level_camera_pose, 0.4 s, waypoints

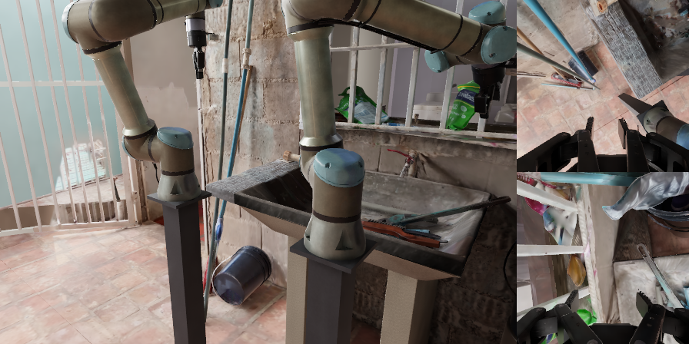R 697 104 1042, 45 79 42, -60 61 -52, 80. L -244 11 1477, 3 100 -3, 33 -4 -94, 36. Camera 415, 0 28 96, 100 0 0
R674526510545579542440561448080 L439503619503600497533496406036

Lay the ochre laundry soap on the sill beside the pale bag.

R672526509545579542440561448087
